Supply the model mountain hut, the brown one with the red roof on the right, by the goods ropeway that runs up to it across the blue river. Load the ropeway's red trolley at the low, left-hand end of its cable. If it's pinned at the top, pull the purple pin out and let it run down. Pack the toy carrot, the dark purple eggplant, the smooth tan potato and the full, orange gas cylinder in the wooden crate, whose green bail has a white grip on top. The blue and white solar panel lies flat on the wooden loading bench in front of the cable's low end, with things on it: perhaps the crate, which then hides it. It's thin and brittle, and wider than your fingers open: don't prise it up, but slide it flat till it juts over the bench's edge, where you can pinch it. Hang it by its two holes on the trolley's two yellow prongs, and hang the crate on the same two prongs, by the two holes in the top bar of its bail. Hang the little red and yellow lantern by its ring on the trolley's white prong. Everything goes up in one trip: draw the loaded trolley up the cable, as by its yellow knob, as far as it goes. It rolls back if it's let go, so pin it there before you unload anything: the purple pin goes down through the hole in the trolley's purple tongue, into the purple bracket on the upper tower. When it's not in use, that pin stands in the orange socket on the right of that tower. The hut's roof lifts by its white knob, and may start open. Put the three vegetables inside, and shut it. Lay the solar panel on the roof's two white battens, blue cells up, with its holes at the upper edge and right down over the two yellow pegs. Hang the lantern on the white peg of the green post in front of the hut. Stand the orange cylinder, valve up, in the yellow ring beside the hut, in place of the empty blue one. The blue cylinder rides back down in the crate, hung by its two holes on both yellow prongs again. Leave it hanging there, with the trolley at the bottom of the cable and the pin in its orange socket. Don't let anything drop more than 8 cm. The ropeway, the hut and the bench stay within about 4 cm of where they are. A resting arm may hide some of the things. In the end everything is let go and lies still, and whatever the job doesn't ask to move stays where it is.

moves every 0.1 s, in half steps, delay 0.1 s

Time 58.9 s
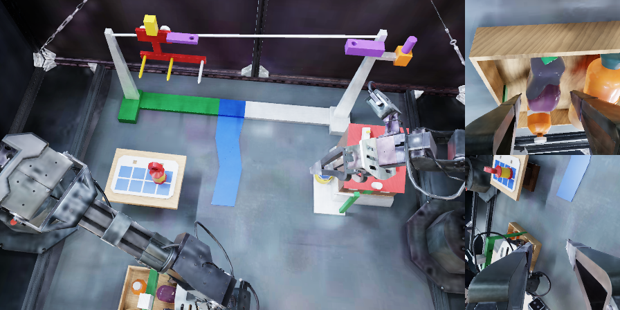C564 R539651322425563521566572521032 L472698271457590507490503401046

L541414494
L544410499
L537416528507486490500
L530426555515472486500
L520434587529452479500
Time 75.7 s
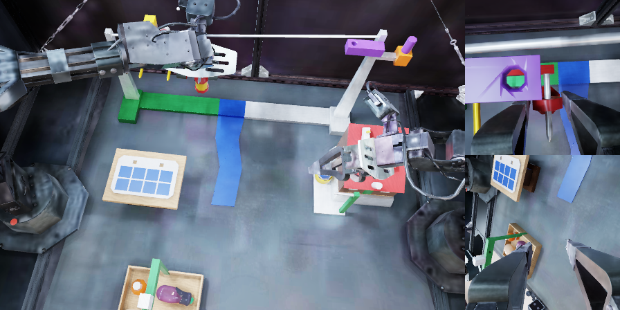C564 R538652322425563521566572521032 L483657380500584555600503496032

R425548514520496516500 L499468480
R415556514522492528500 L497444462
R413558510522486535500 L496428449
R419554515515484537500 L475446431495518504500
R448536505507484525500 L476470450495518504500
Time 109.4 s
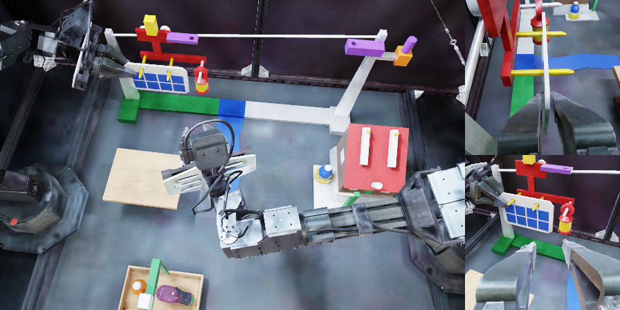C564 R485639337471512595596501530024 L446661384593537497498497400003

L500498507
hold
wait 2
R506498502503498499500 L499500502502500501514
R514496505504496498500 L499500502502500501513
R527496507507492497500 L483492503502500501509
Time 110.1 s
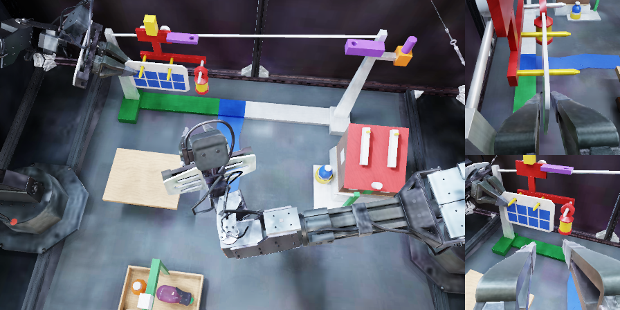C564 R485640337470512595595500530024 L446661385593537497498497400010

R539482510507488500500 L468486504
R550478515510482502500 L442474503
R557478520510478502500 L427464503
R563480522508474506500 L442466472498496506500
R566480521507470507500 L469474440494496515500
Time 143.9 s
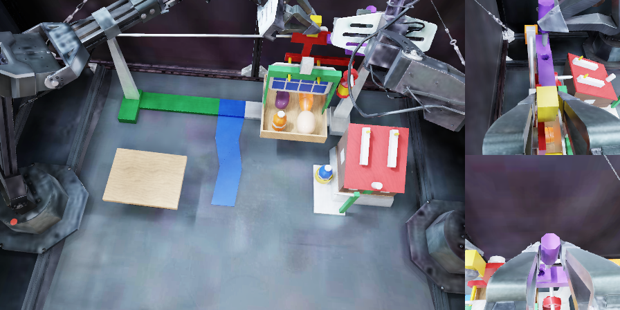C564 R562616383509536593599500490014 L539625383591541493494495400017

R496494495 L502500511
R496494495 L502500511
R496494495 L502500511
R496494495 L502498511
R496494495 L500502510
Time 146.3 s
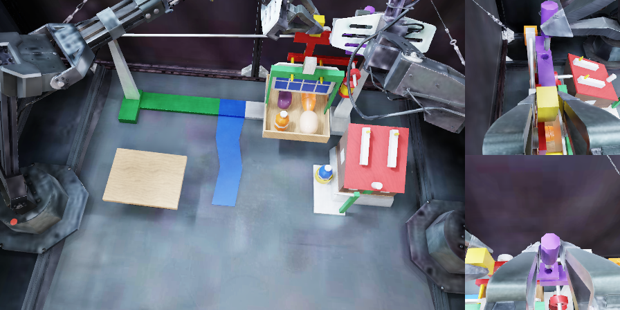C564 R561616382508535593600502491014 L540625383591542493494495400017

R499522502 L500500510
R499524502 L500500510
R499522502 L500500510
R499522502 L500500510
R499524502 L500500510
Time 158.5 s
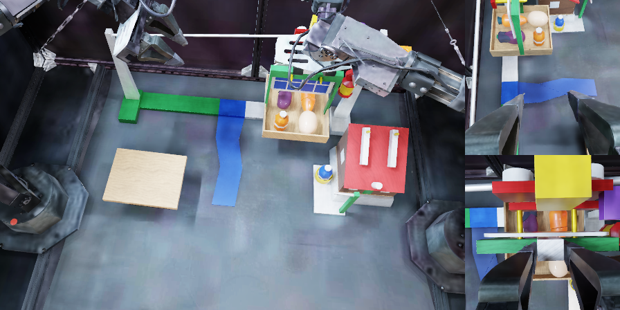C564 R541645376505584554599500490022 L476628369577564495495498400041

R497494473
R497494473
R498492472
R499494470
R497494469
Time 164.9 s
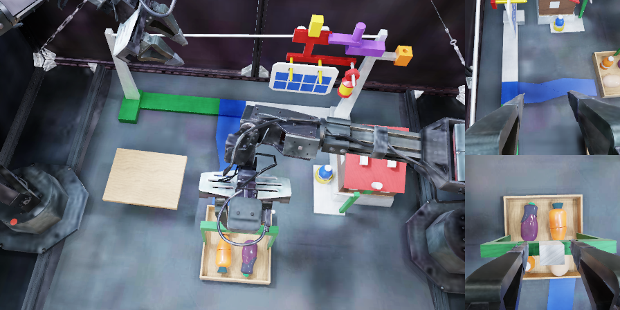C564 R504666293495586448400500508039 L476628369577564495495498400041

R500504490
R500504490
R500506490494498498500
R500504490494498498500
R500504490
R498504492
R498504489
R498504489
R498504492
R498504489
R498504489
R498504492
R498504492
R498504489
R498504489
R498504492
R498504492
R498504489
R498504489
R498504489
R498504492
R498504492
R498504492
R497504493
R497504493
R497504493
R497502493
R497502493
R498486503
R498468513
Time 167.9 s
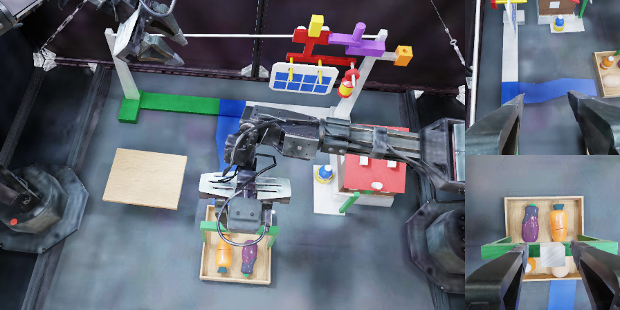C564 R504667293496585448400500508039 L476628369577564495495498400041

R509452528497502501500
R522442542
R559456548508508496500
R590470545516512491500
R622492538528512488500
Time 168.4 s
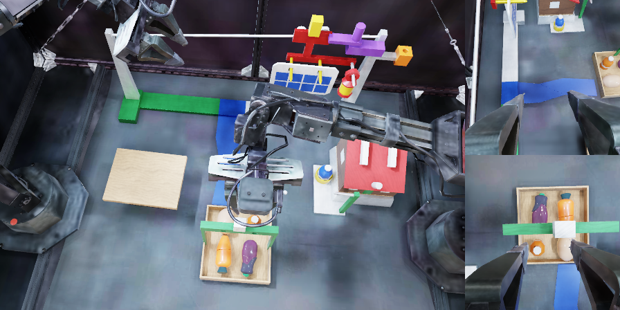C564 R511659299498587450400503509039 L476628369577564495495498400041

R640508536536510486500
R651514542547504489500
R657518540553498490500
R656520538556492493500
R655522537555488494500
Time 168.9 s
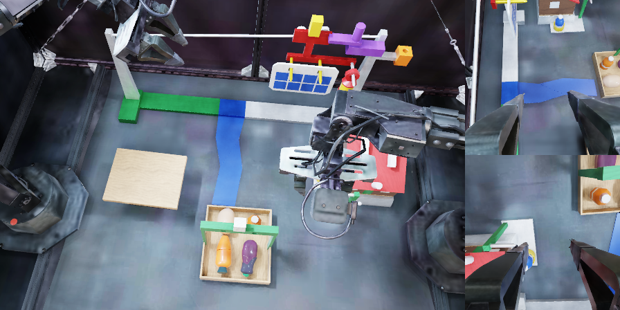C564 R542661308504598482401507515039 L476628369577564495495498400041

R652526537550488498500
R649526538543488501500
R621534535532494503500
R598542531522500503500
R557550523510500500500
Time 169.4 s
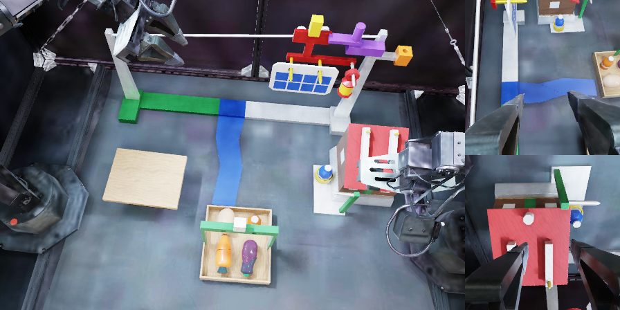C564 R573665316501599516400499509039 L476628369577564495495498400041

R530554516
R512540511499502494500
R505526506499502494500
R503516502499500494500
R503514502497500493500
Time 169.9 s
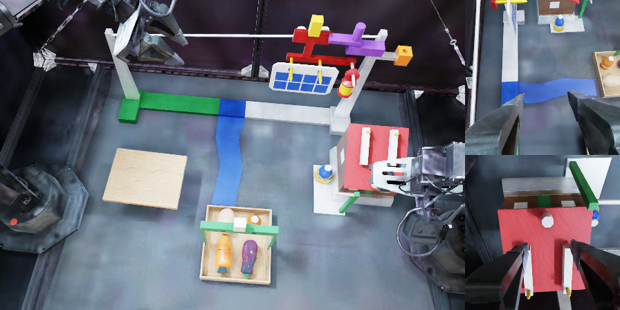C564 R578670318499598519400497509039 L476628369577564495495498400041

R503514502497502493500
R503514499497502493500
R503514499497500493500
R503514499497500493500
R502514501497502493500
R502514501497502493500
R503512499497500493500
R503512499497500493500
R503514499497502493500
R502514501499500494500
R502514501497500493500
R503514499497500493500
R503512499497502493500
R503512499497502493500
R502512501497502493500
R502512501497500493500
R503514499497500493500
R502512501499502494500
R502512501499502494500
R503512499497500493500
R503512499497500493500
R501528506497502493494
R496544512497502493494
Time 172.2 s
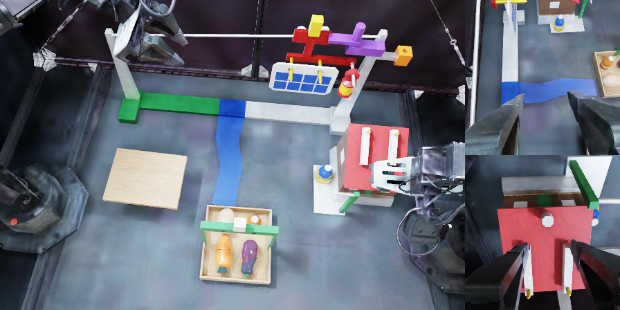C564 R578670318499598520400497509039 L476628369577564495495498400041

R497560515497500493494
R500568517497500493500
R504566515497500493500
R506562512497502493500
R506542509497502493500
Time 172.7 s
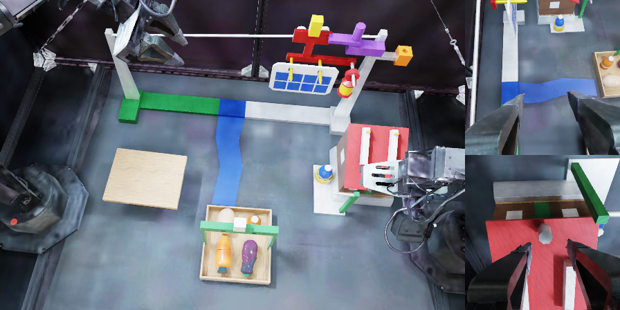C564 R577680321498598520400496509032 L476628369577564495495498400041

R507528505498502492500
R508518503498502492500
R507516500497500493500
R507516500497502493500
R508516498497502493500
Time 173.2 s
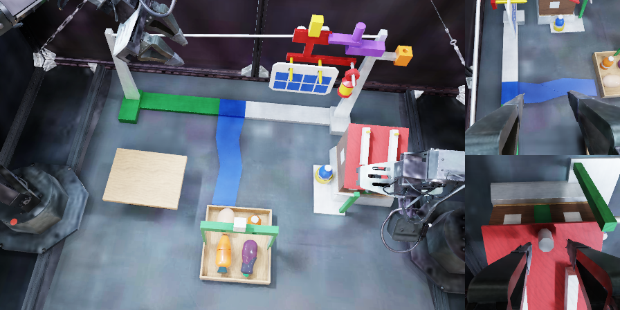C564 R577683322499598520400497509032 L476628369577564495495498400041

R506516499497500493494
R507516500497502493494
R507514500497502493488
R507514500497502493488
R506514499497500493488
R506514499497500493490
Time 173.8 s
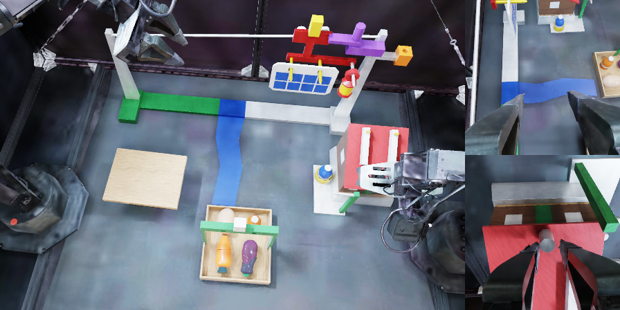C564 R577683322499598520400497509016 L476628369577564495495498400041

R503514499496500495491
R500514500498500496492
R502514501498502496495
R503514499498500496495
R503514499496500495504
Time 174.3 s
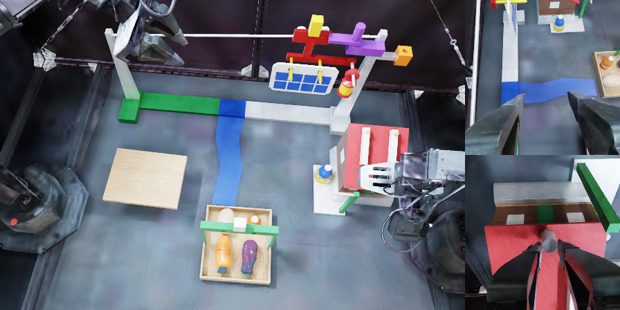C564 R578683322500598520400498509014 L476628369577564495495498400041

R503514499496500495500
R503514499
R500512500
R500512500
R503514499497500493500
R501514498
R501514498
R502514501
R503514499
R503514499
R501514498
R501514498
R503512499
R503514499
R501514498
R503514499
R503512499
R503514499
R501514498
R503514499
R503512499
R501514498
R501514498
R503514499
R501494498495502497500
R501478496493504495500
R499448494491504496500
R499428497488504496500
R500416507487502498500
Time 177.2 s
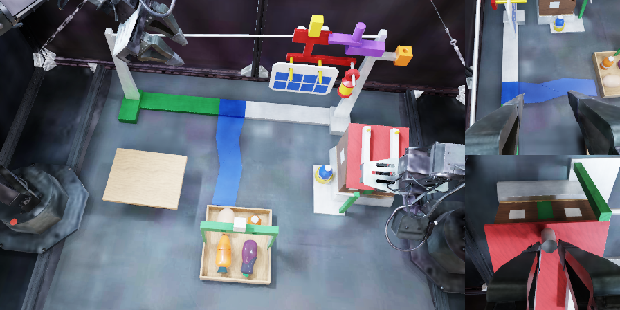C564 R578677321500599517401498510014 L476628369577564495495498400041

R500414517487502498500
R502416533487502498500
R503420541487502498500
R504426554488504496500
R504436561488504496500
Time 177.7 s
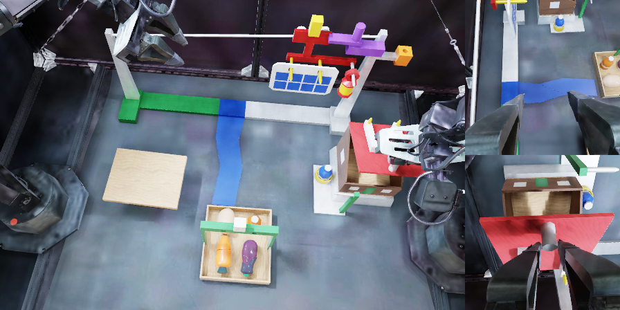C564 R578657326498600508400498510014 L476628369577564495495498400041

R505446569486504495500
R507452578485504497500
R508464586487504498500
R509472592488504496500
R509484599488504496500
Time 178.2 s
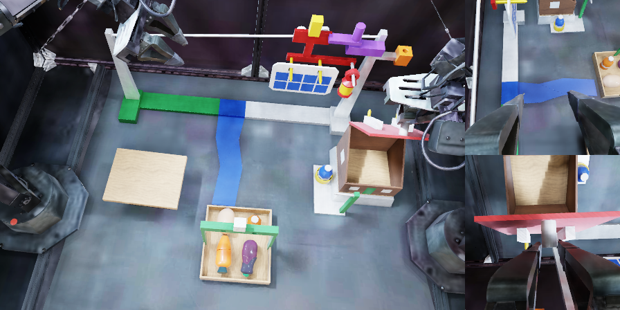C564 R579645338498600500400498510014 L476628369577564495495498400041

R510494604485504497500
R512508598485504497500
R512518588487504498500
R509522572490502498500
R509524557490502498500
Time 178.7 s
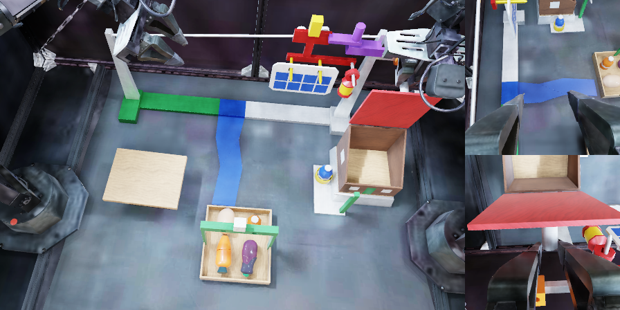C564 R581642356498600493401499510013 L476628369577564495495498400041

R507524546490502498500
R508524542491502499500
R507520529492502497500
R505516518494502498500
R506514512495502497522
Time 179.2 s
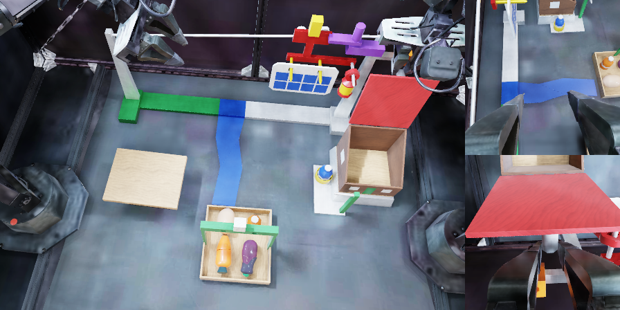C564 R581644365498599490401499511013 L476628369577564495495498400041

R504514508497500498522
R504512508496500499514
R503512507
R503512507
R499512504
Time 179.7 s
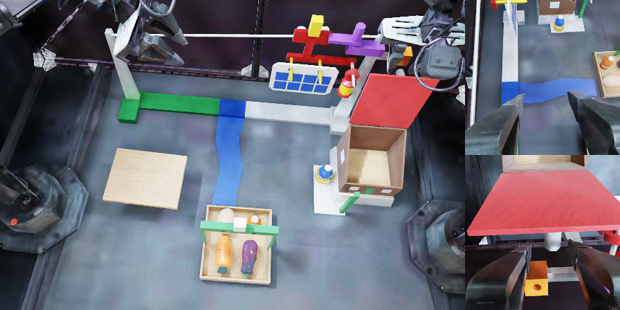C564 R582644366499599490401500511033 L476628369577564495495498400041

R499512504
R499512504
R499512504
R499512504
R499512504
R499510504
R501512503
R499512504
R499512504
R499512504
R499510504
R499512504
R501508503
R501508503
R501506503
R501508503
R501508503
R501508503
R501508503
R501508503
R501506503
R501508503
R501508503
R501508503
R501508503
R501508503
R501490503
R501472503
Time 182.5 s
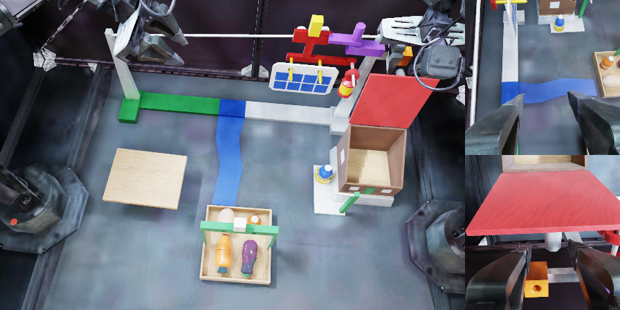C564 R582645366499599489401500511033 L476628369577564495495498400041

R500446500
R498430499
R497438466
R494456435
R482482393498496499500
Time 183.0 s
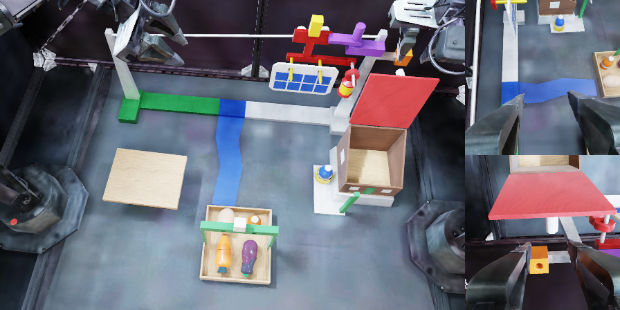C564 R582634364499599488401500512033 L476628369577564495495498400041

R472506361497490498500
R462532355497478493506
R458546361497470491506
R457552373498470489508
R459552379501472488505
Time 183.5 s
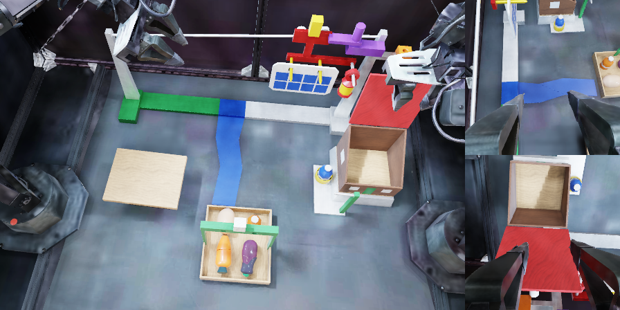C564 R575635335503599489400503500040 L476628369577564495495498400041

R460550385504472491506
R461550388506472492500
R461550391507474493506
R461550391509476494505
R458552388512480496507
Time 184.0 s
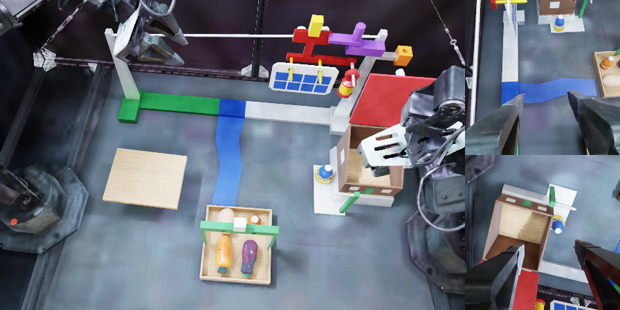C564 R567644310509599495402508481049 L476628369577564495495498400041

R456556384512482496505
R438566386514492497507
R421576392516502499505
R397584421518520503500
R379584446515532506500
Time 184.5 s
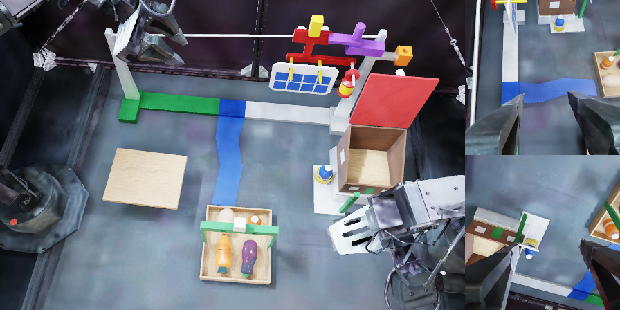C564 R554657286509599506403510478058 L476628369577564495495498400041

R367584478513540509500
R360584498512542511500
R362582506509540511500
R363582512506536512500
R387576516505528511500
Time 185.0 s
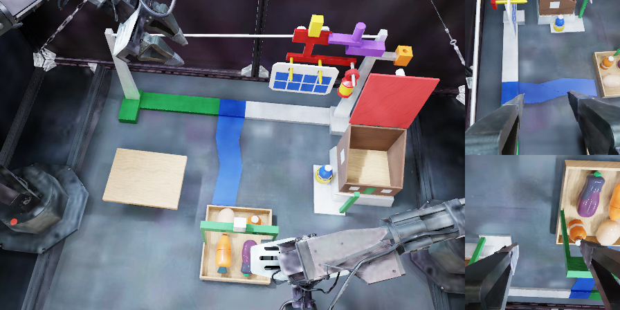C564 R528673282506599514400505504058 L476628369577564495495498400041

R410574518502520508500
R445560516501512506500
R471548514501506503500
R487528508
R494512505
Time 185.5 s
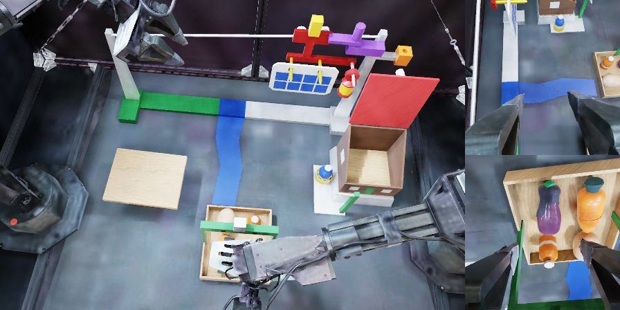C564 R510689285503599515402500518058 L476628369577564495495498400041

R497504505
R498502503
R498502503
R498502503
R499502504
R499502504
R499502504
R498500503
R498500503
R498500503
R499502504
R498500503
R498498503
R499500504
R499500504
R498500503
R498500503
R499500504
R499502504
R498498503
hold
R499502504
R499502504
R499516509500502500495
R499532512500500500495
R501550516500500500490
R504560519498500499493
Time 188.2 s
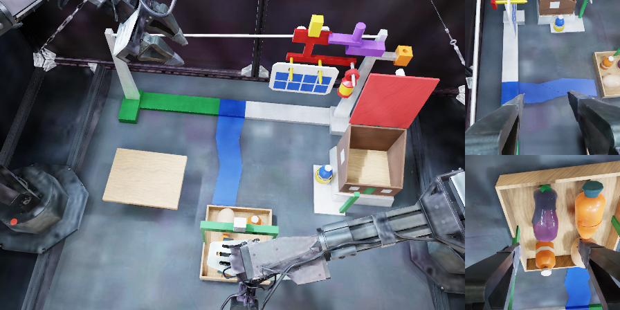C564 R509692286502599515402499518054 L476628369577564495495498400041

R505562518
R505558518
R505552513
R505544513
R506528509
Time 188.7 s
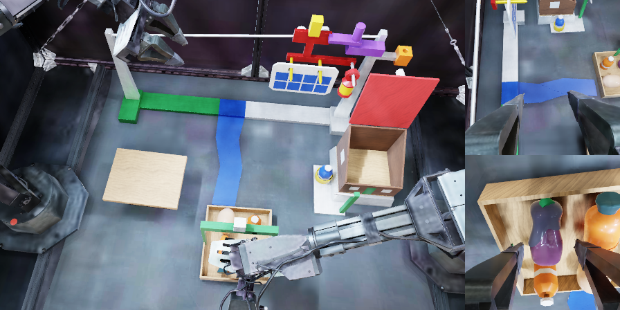C564 R509703289502599515402499518048 L476628369577564495495498400041

R504514508
R504508505
R505504503
R505504503
R505504503
R502504504501500498493
R502502504501500498493
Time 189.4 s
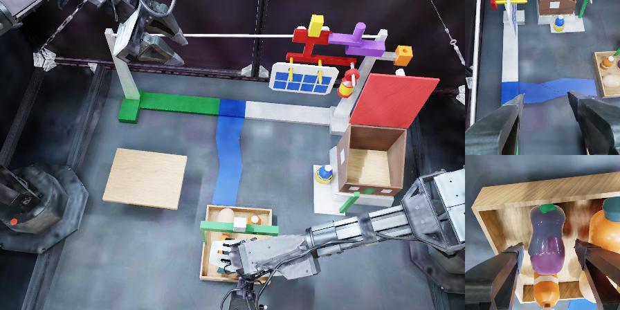C564 R510706289502599515402499518047 L476628369577564495495498400041

R503504502501500498486
R503502502500500500486
R503502502500502500486
R503502502501502498486
R503502502501502498486
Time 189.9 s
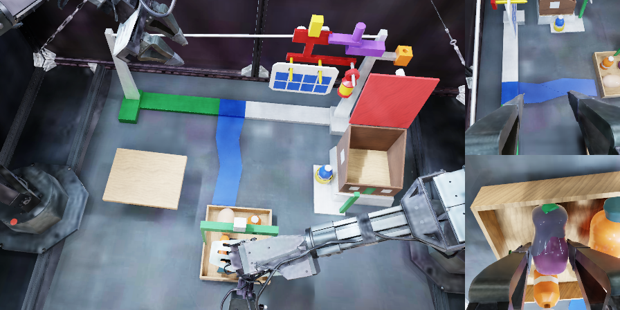C564 R510707290502599515402499518030 L476628369577564495495498400041

R503502502501500498486
R502502504500500500493
R502502504500500500493
R503502502498500499493
R503502502
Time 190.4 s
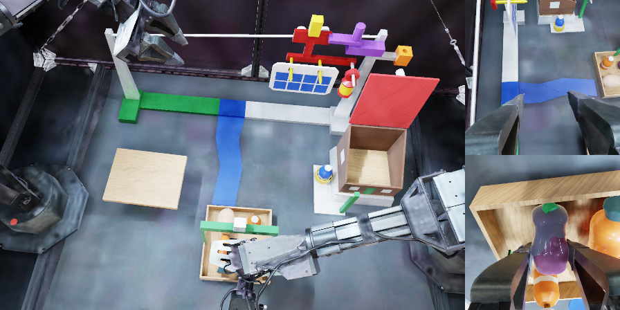C564 R510707290502599515402499518029 L476628369577564495495498400041

R503502502
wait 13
R502482497
R502464494
R499434484
R490406476
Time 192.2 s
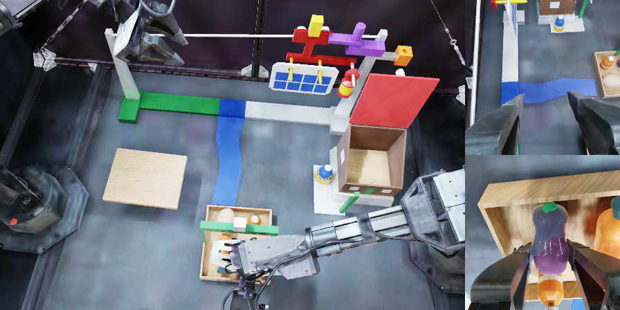C564 R511706290505599515402502518029 L476628369577564495495498400041

R485386448500500507490
R484382418500498507490
R514374417499492509490
R547370433496486509490
R581386481493482510490
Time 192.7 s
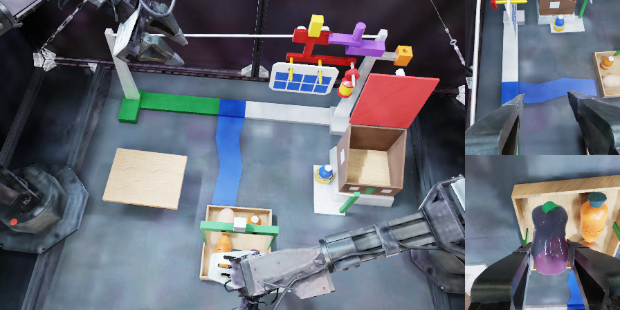C564 R512686279504599515401502516029 L476628369577564495495498400041

R608410519493478507490
R614430540490474510490
R612438546490472515490
R606448551491474520490
R601456551491474523490
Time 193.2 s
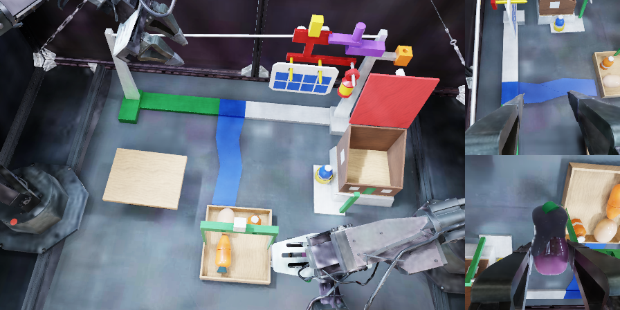C564 R535668283495599509400495496029 L476628369577564495495498400041

R596470562493478527490
R592480571495482528490
R583498594501494527490
R576512611503502527490
R563530619507514517490
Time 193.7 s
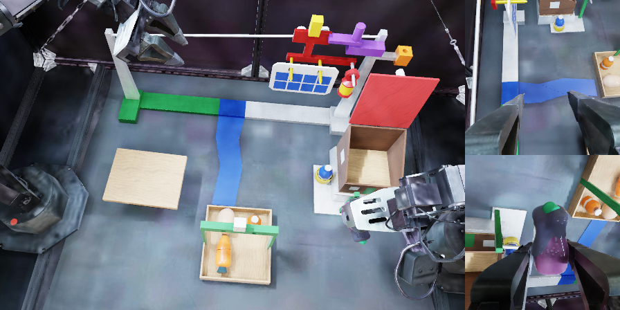C564 R557662299474596504405475481029 L476628369577564495495498400041

R554538622508524510490
R546544620506530502490
R545544618505532496490
R540540608502532494490
R534538594498530492490
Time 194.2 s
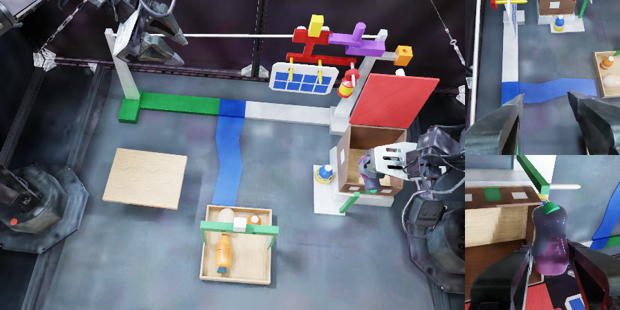C564 R569669326469594515405469497029 L476628369577564495495498400041

R525532569497524491490
R516526550496518492490
R506516526496508495490
R500510514
R495506507
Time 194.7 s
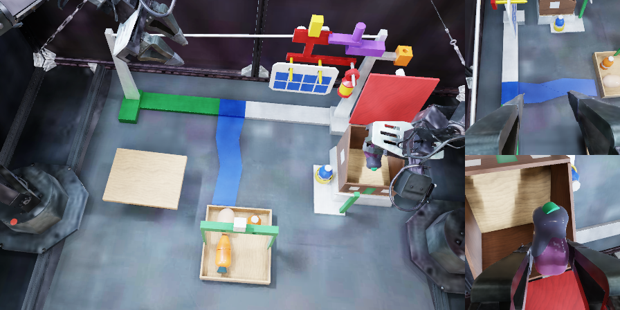C564 R574674338475595518404473510029 L476628369577564495495498400041

R495504504
R495504504
R495504504
R495504504
R495504504
R495504504
R495504504
R495504504
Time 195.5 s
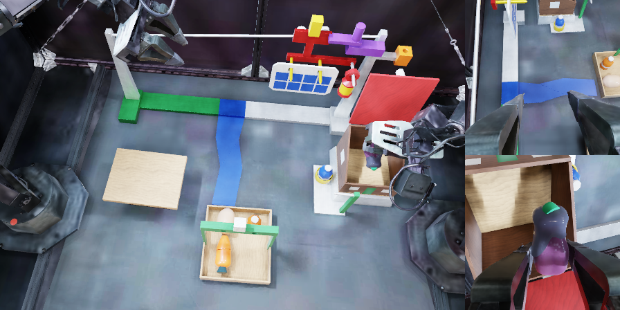C564 R574674338476595518404474510029 L476628369577564495495498400041

R495500504
R496498502
hold
hold
R496518502
R496536502
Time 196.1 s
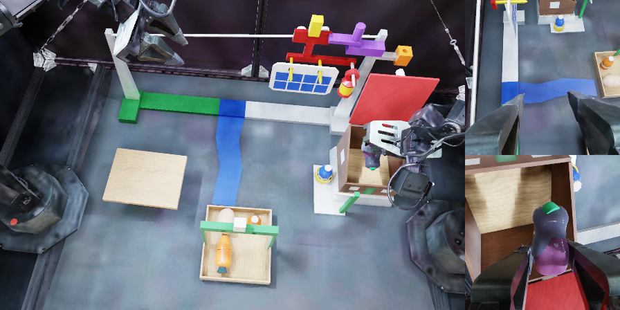C564 R573674339476595517404474510029 L476628369577564495495498400041

R497552501
R501560498
R503562495
R503560495
R505560493
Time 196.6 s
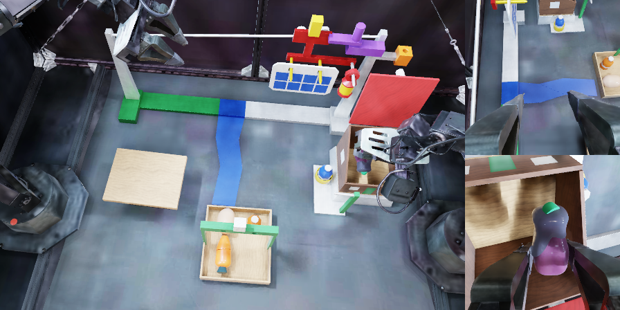C564 R572684340475595518404473511029 L476628369577564495495498400041

R505560493
R505556493
R506552492
R506534492
R506520492
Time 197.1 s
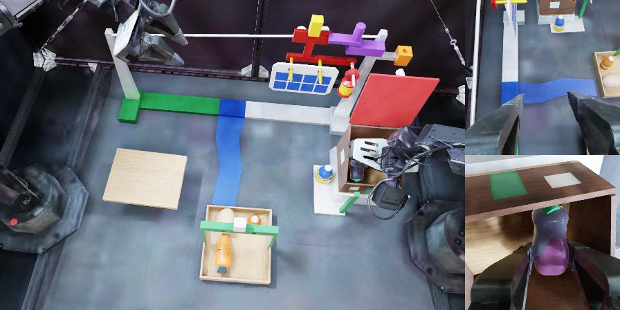C564 R572694340475595518404473511029 L476628369577564495495498400041

R506510492499500497516
R506508492499500497516
R504508491499498497511
R501506491
R500506490
